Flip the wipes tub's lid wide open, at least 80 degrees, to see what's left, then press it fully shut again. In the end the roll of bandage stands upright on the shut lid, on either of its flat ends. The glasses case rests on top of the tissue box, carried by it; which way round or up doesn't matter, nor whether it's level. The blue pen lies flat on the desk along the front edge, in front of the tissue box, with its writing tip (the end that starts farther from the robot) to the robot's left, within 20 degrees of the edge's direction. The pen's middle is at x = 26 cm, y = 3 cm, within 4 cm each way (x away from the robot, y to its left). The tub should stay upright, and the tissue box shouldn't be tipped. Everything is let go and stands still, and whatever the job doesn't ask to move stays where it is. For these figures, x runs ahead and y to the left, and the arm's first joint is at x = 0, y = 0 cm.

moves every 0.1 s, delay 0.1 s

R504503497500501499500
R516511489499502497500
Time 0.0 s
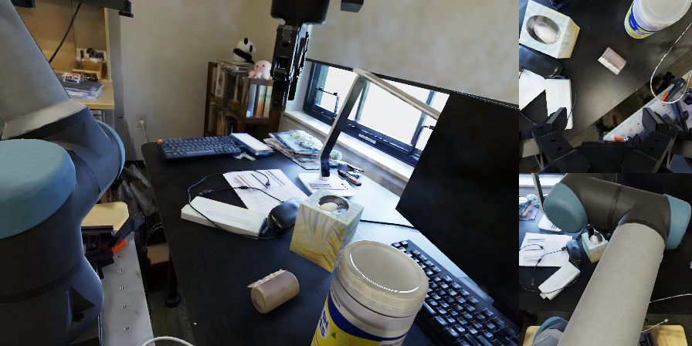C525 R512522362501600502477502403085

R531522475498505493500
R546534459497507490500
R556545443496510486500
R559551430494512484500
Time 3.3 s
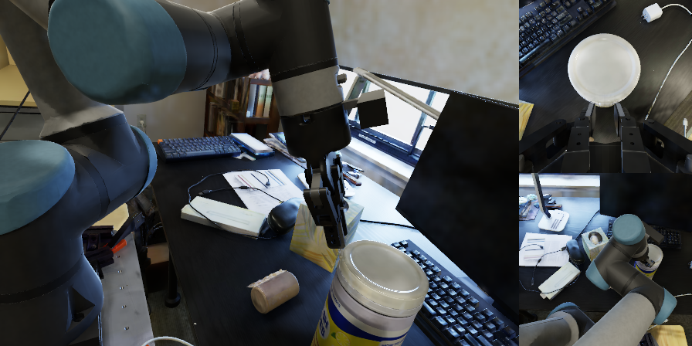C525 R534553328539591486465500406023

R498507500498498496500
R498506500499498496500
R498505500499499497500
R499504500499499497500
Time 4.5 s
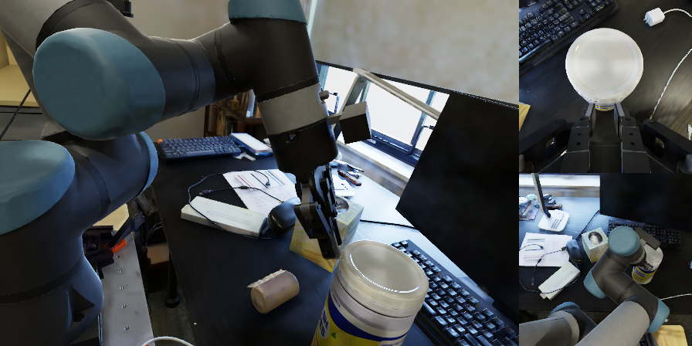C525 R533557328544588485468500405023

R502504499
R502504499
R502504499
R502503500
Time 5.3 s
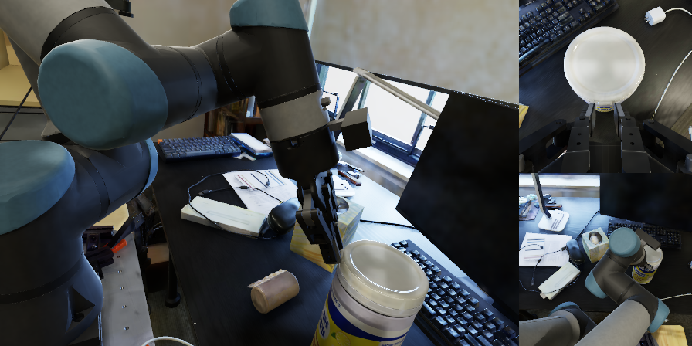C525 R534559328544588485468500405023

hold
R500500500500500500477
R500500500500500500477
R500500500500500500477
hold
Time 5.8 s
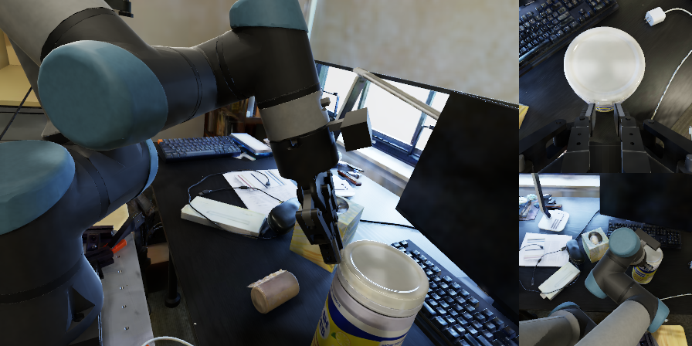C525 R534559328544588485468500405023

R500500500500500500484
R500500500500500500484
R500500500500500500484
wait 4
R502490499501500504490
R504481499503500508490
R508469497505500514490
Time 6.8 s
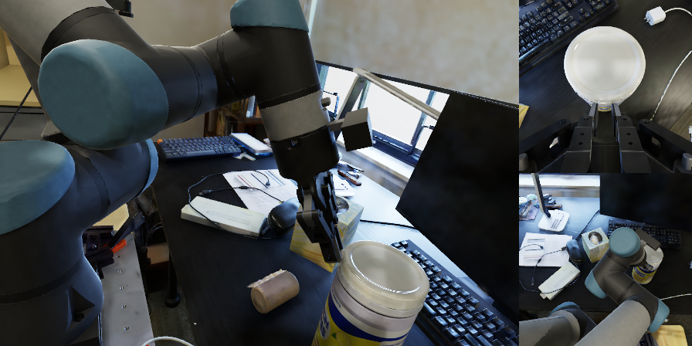C525 R534559328543589485468500405016

R513460496506500518490
R518454493507500521490
R523452492508500522490
R528454490509500523490
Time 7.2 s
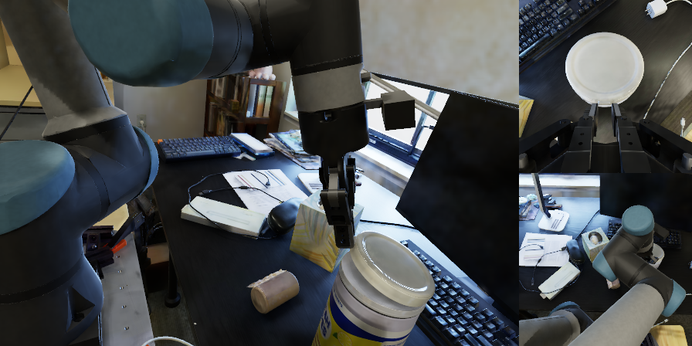C525 R536551327531595489468500405016

R532456488509500523490
R530464489508500520490
R528472489506500517490
R525478491505500514490
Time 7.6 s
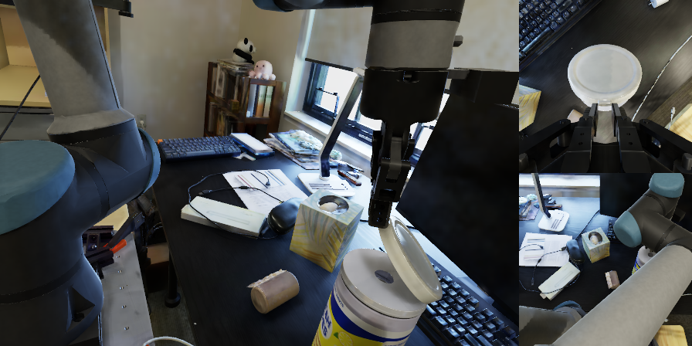C525 R542542325514599495468500405016

R522483492504500512490
R521486492504500511490
R520489492504500511490
R520490492504500510490
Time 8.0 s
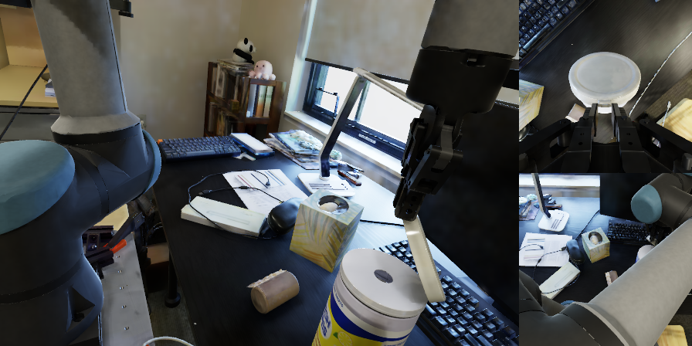C525 R549537323501600500468500405016

R519491492503500509490
R518493492503500508490
R517494493503500508490
R516495493503500507490
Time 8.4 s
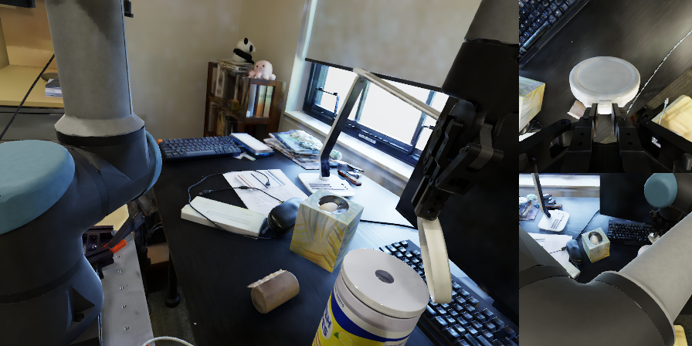C525 R553535322493600503468500405016

R515496494503500507490
R514497494502500506490
R513497495502500506490
R511498495502500505490
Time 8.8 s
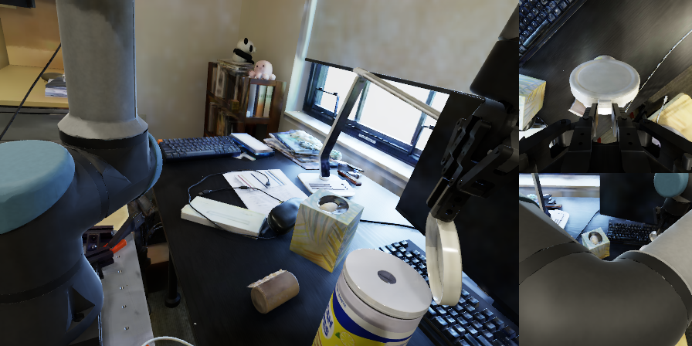C525 R556534321487599504468500405016

R509498496502500504490
R508499496501500504490
R508499496501500503490
R508499496501500503490
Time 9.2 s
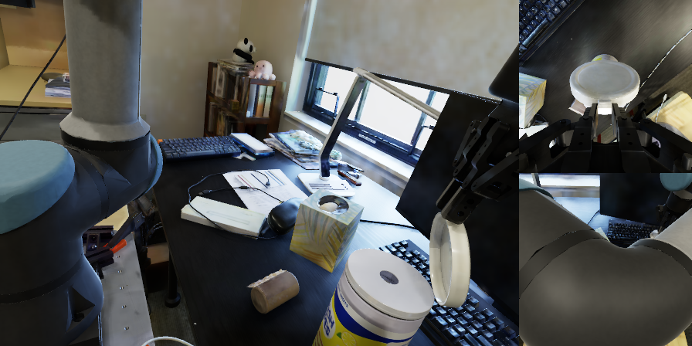C525 R559533320483598506468500405016

R507499496501500503490
R507499497
R506499497501500502490
R505500497
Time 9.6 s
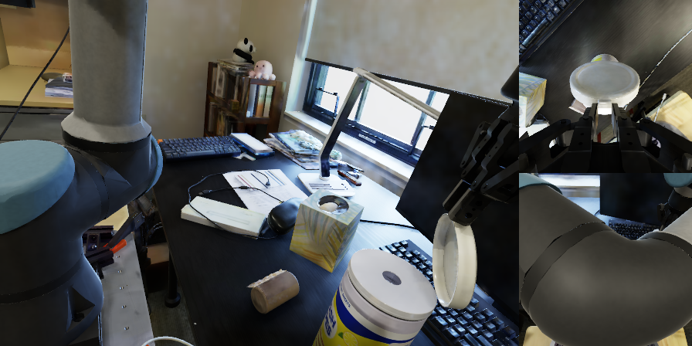C525 R560533319481598507468500405016

R505500497501500502490
R505500497
R505500497501500502490
R505500497
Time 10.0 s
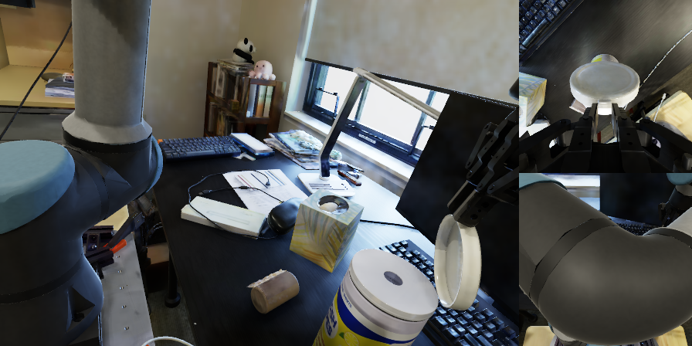C525 R561533319479598507468500405016

R504500497501500502490
R504500497501500502490
R504500497501501503490
R504500497
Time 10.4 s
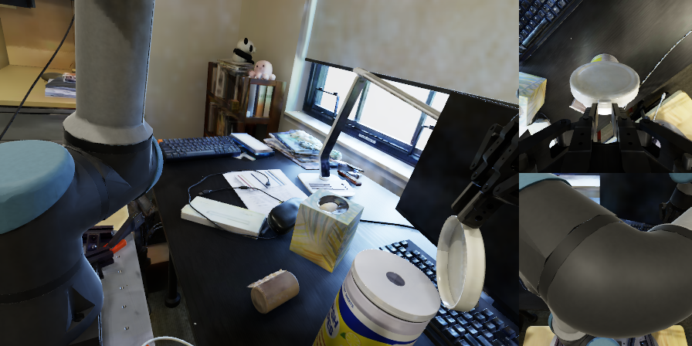C525 R562533318478597508468500405016

R505500498
R504500498
R503500498
R502500498
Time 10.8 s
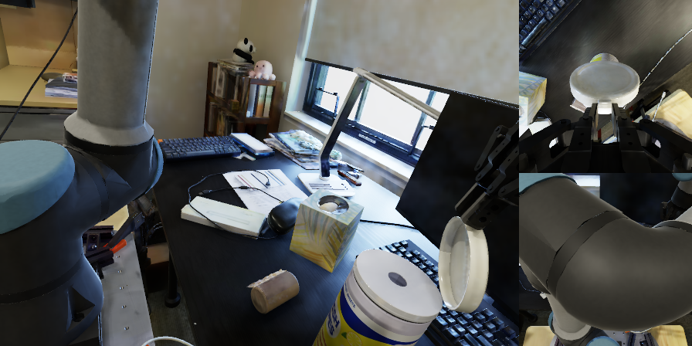C525 R563533318476597508468500405016

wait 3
R495500501500500498490
R490500502499500495490
R484499504498500493490
R483499505498500492490
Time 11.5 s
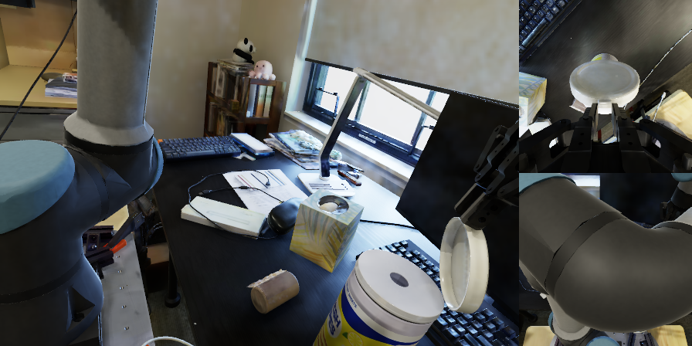C525 R563533318478597508468500405016

R481500506497500491490
R480501506497500490490
R479502507496500490490
R480502506497500490490
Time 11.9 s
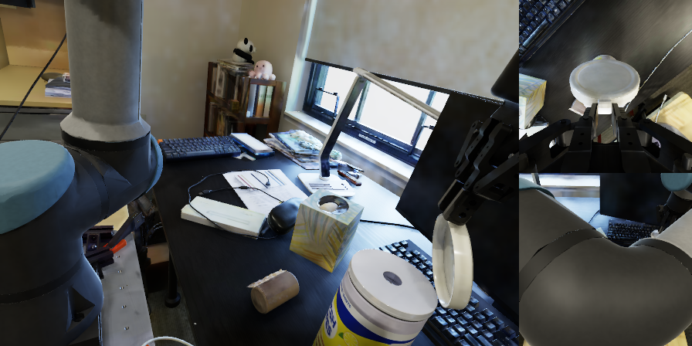C525 R559534319484598506468500405016

R480503507497500490490
R480504507497500490490
R479505507496500490490
R481505507497500490490
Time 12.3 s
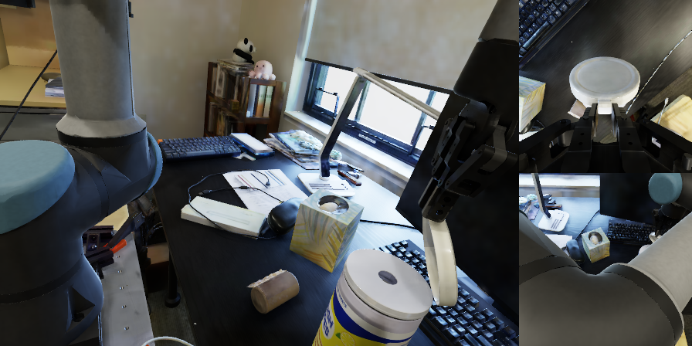C525 R554534321492600503468500405016

R481507507496500490490
R481508507496500490490
R481509507496500490490
R482509506497500490490
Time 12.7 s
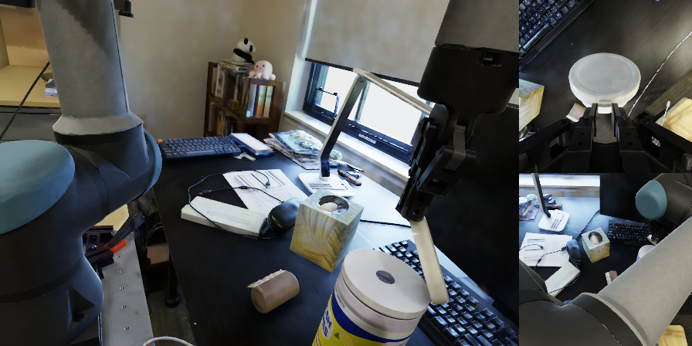C525 R549536322500600500468500405016

R483510506497500490490
R483511506497500490490
R483513506496500490490
R484512505496500490490
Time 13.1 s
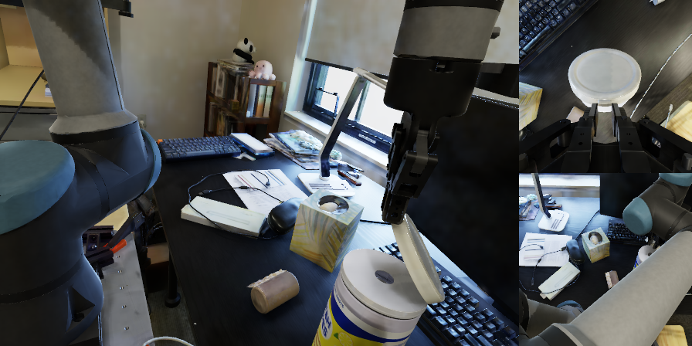C525 R545539324509600497468500405016

R485513505496500490490
R486514505496500490490
R486515505496500489490
R487515504497500490490
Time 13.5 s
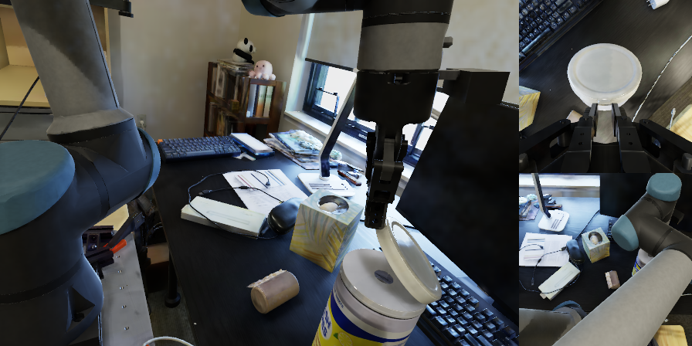C525 R541543325517598494468500405016

R488516504497500490490
R489516504497500490490
R490516504497500491490
R491515503497500491490
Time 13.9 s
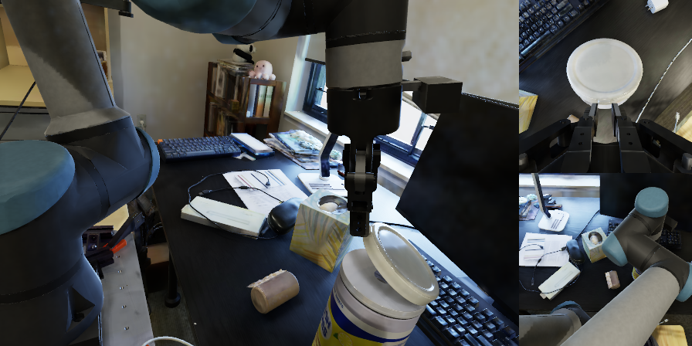C525 R538547326525596492468500405016

R492512503497500492490
R494512502497500493490
R495511502498500493490
R495511501498500494490
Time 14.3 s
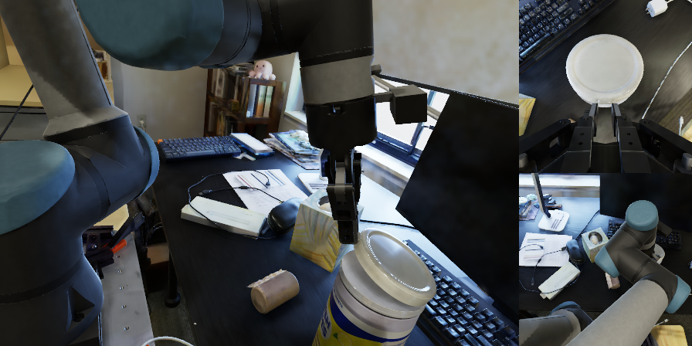C525 R536551327531594490468500405016

R496510501498500494490
R496509501498500495490
R497508501498500495490
R497508501498500495490
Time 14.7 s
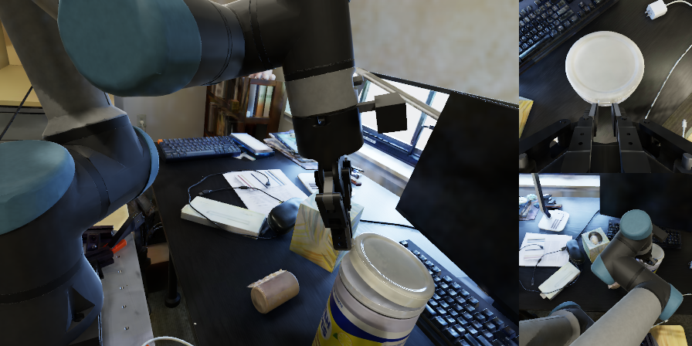C525 R535553327535593488468500405016

R498507501498500496490
R498505500499500496490
R498505500499500497490
R499504500499500497490
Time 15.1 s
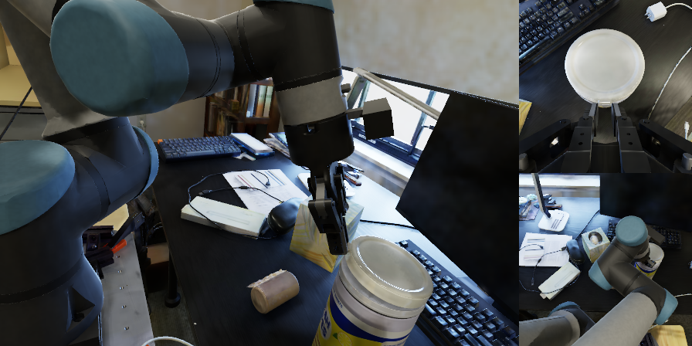C525 R535555328538591487468500405016

R499504500
R499503500
R499503500499500498490
R499504500
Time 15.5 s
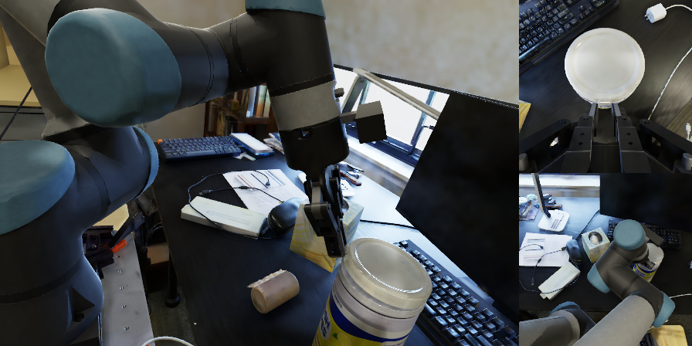C525 R534557328540590486468500405016

R500504500499500498490
R500504500
R500504500499500498490
R500504500
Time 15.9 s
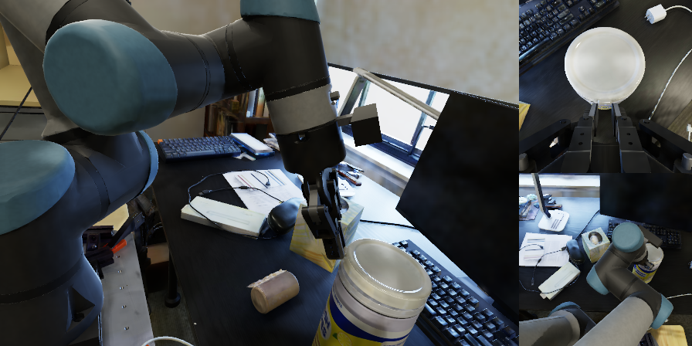C525 R534558328542590486468500405016

R499504500499500498490
R499504500
R499504500
R499503500500500498490
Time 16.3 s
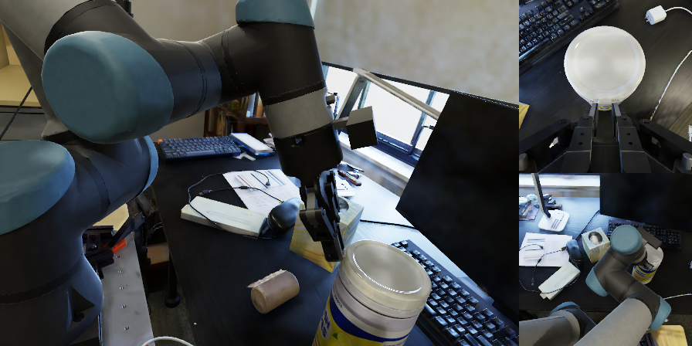C525 R534558328543589485468500405016

R500503500
hold
hold
hold
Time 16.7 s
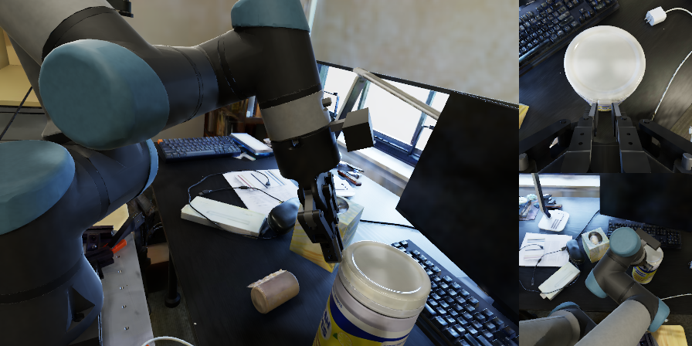C525 R534559328544588485468500405016

hold
hold
hold
R499501500500500500514
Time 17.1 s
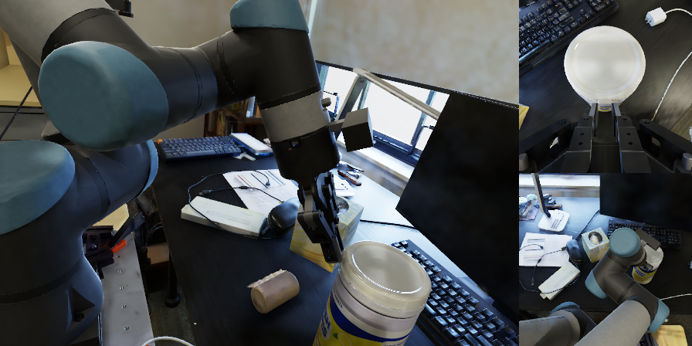C525 R534559328545588485468500405016

R499501500500500500512
R499501500500500500512
R499501500500500500512
R499501500500500501508
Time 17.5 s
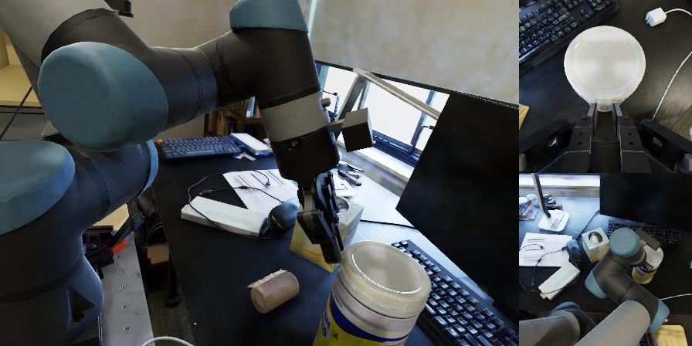C525 R534559328545588485468500405024

hold
hold
hold
hold
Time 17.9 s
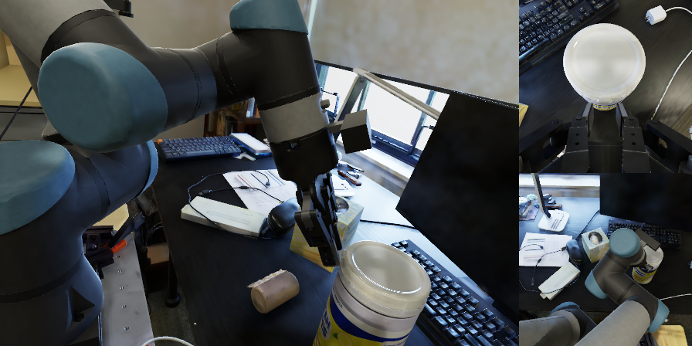C525 R534560328544589485468500405028

R501498500
R501498500
R501499500
R496482503500497502540
R490465506499495504540
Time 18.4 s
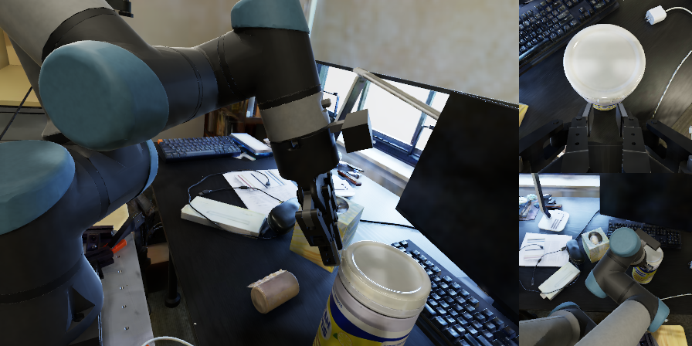C525 R534559328544589485468500405028

R487455519499492506540
R484450531498490508540
R484450544498488509540
R484452553498488510531
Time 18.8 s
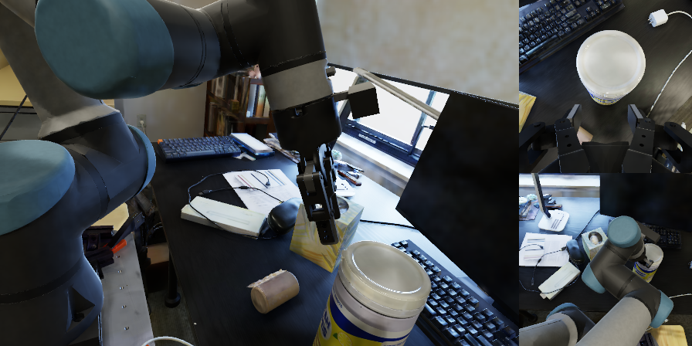C525 R531550332540591487473498404060

R484454558498487511518
R484455561498487511518
R488466547499490508510
R491477532499493506500
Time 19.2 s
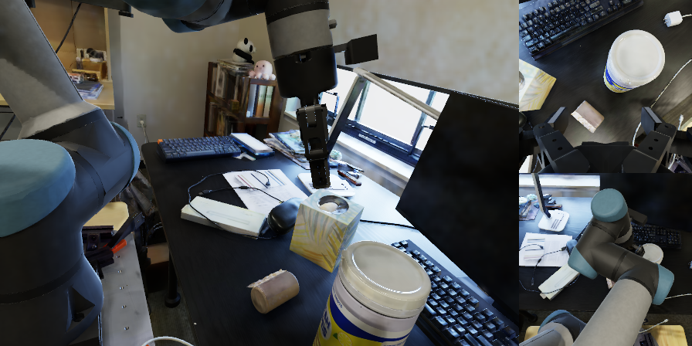C525 R528539345534594489484494401083

R495487518499497503500
R497494509
R499498504
hold
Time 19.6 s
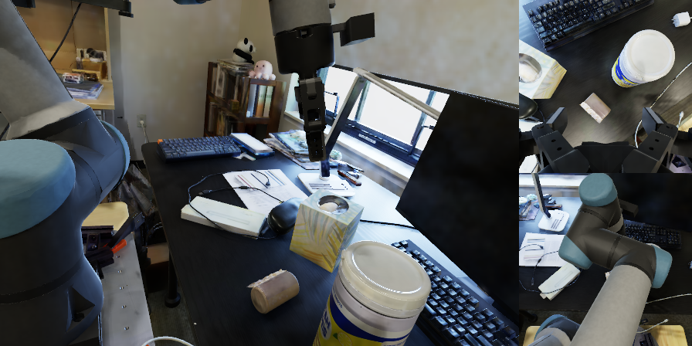C525 R526534351531595490489493401085

hold
hold
R502506500500498502500
R507522501497491508500
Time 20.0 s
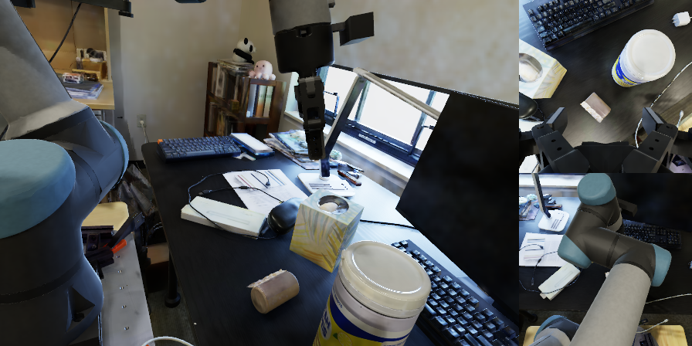C525 R526534351530595490488493401085

R514546503495482516500
R518574505492472525500
R519599507491463533500
R514619508491456539500
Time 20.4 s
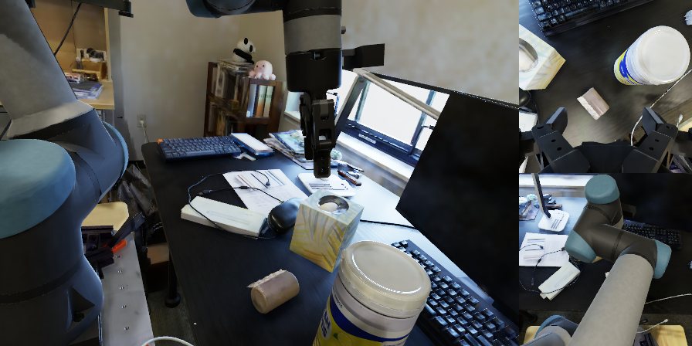C525 R529544352520597489502488401085

R505629508493453542500
R501602506496463532500
R493598505498465531500
R489586504500469527500
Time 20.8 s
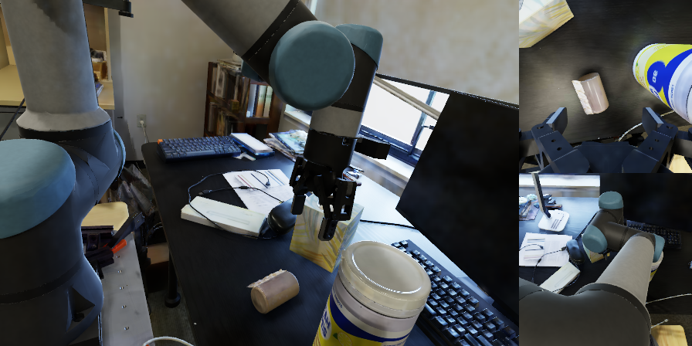C525 R531572354493599485540488409085

R488570503501475523500
R490549502501482516500
R494530501501489510500
R497516500500494505500
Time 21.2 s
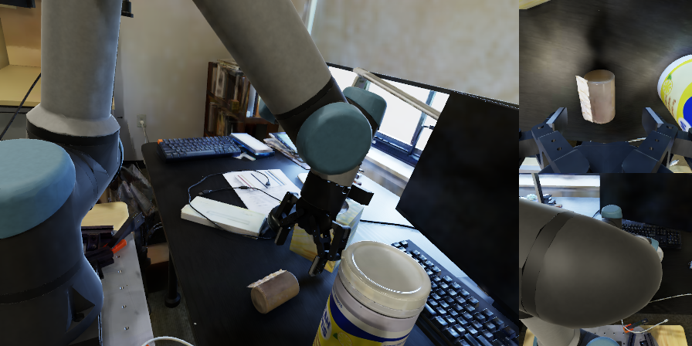C525 R529589355478596481560498420085

R499508500500497502500
R500503499
hold
hold
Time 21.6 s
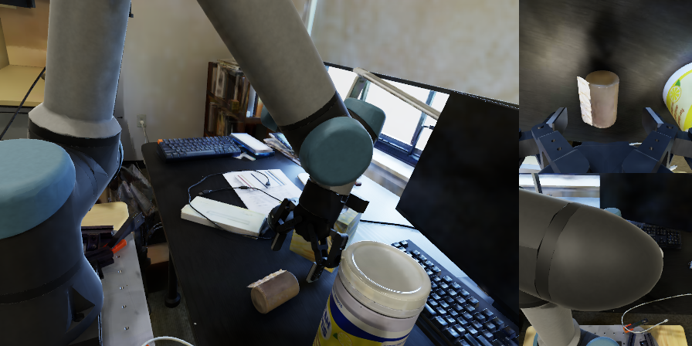C525 R528592355476595480563500422085

hold
hold
hold
R497506499500501500494
R496512498500501500494
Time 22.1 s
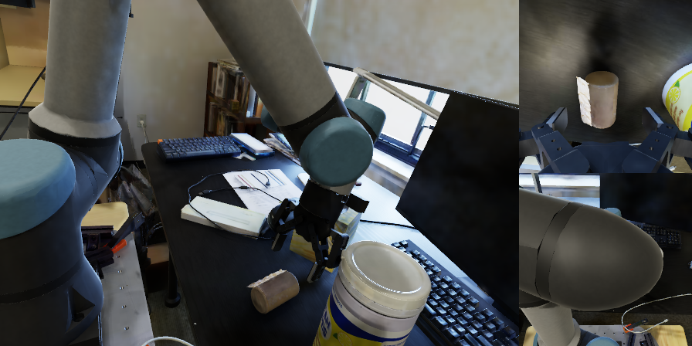C525 R529592355476595480564500423085

R494516498500500500494
R494519498
R493519498
R494518497
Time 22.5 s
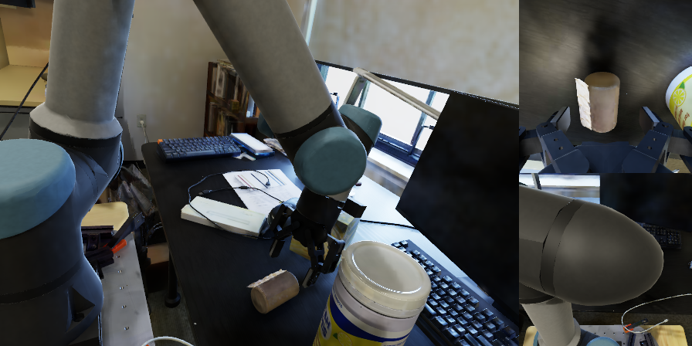C525 R528595354476595481563500423079

R495514498
R496513498
R496512498
R496512497
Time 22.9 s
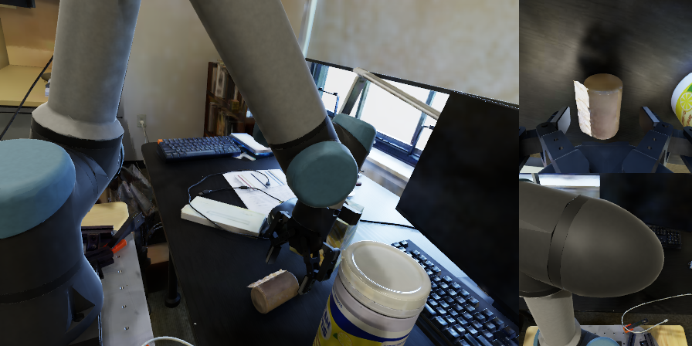C525 R527599354476595480564500423079

R496512497
R496511497
R497510498
R497509498
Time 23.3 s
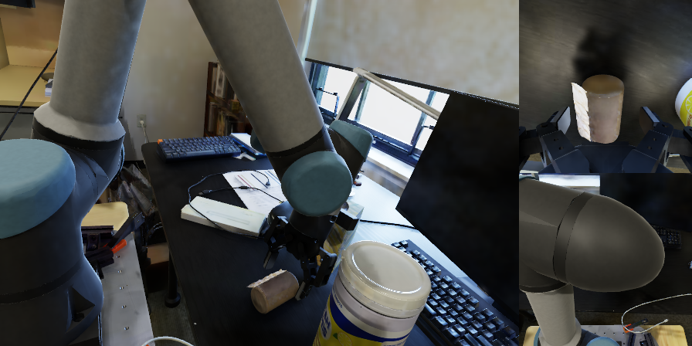C525 R526601353476595480564500423079

R497508498
R497507498
R497507499
R498506499
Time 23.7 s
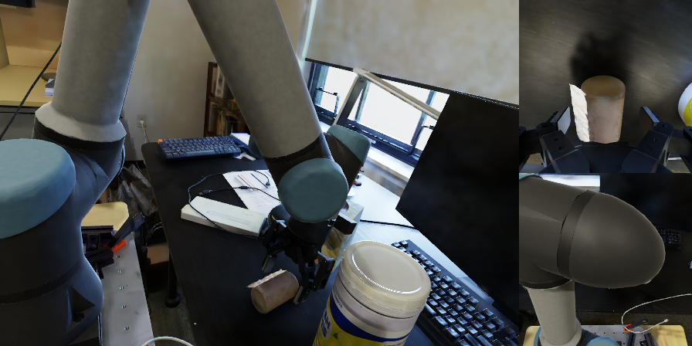C525 R525603353476595480564500423079

R498506499
R498506499
R498505499
R498505499
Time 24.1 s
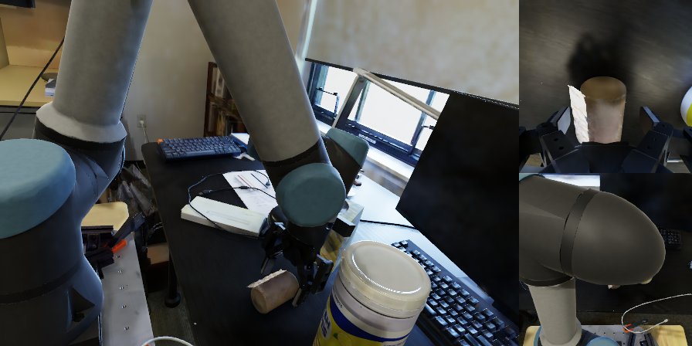C525 R525604353476595480564500423079

R498505499
R498505499
R498505499
R498504499
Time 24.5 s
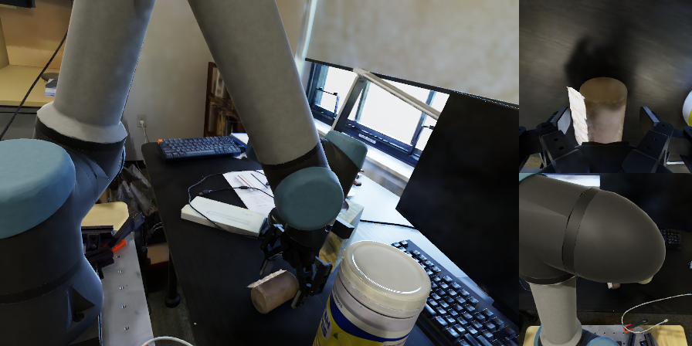C525 R525605352476595480564500423079

R498504499
R498504499
R498505499
R498504499
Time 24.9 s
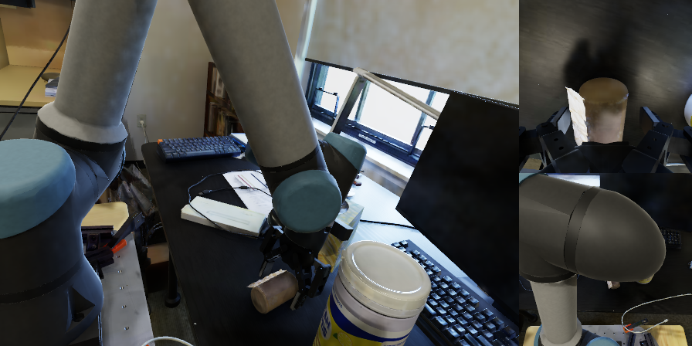C525 R525606352476595480564500423079

R499503499
R499502499
hold
hold
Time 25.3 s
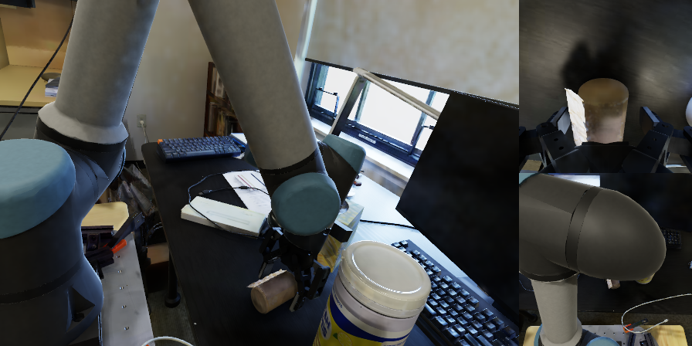C525 R524607352476595480564500423079

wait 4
R500500500500500500460
R500500500500500500460
R500500500500500500460
hold
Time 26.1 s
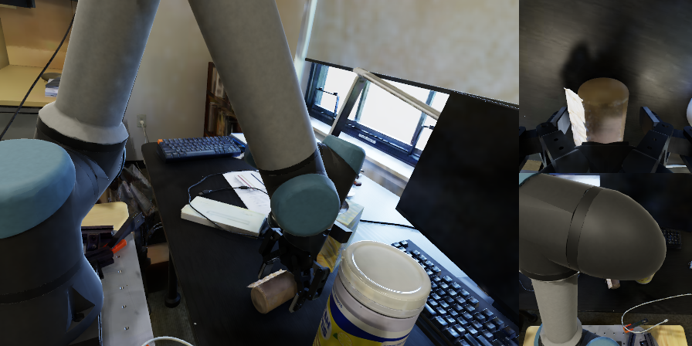C525 R524607352476595480564500423073

R500500500500500500460
R500500500500500500460
R500500500500500500460
R500500500500500500460
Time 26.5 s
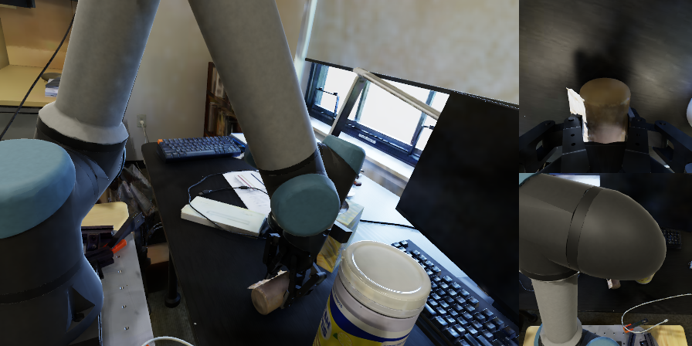C525 R524607352476595480564500423039

R500500500500500500460
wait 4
R501483501501504493490
R502466501501508487490
R503449501501512480490
R503438502501515476490
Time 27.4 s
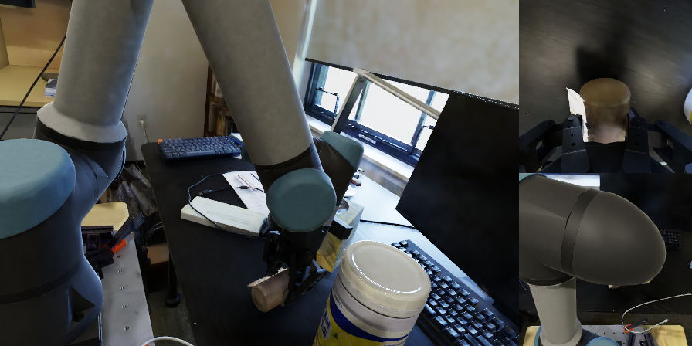C525 R524604352479596481561498421039

R504433501501516473490
R504430501501517472490
R506431498502517471490
R508432496502517471490
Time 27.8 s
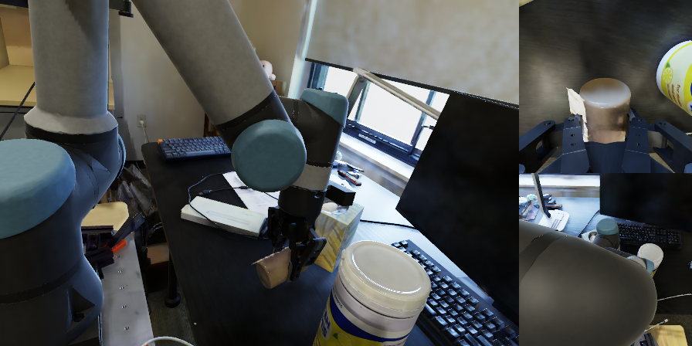C525 R525589352498599483549487414039

R510434491502517471490
R512436488501517471490
R514438484501517471490
R515439482501517471490
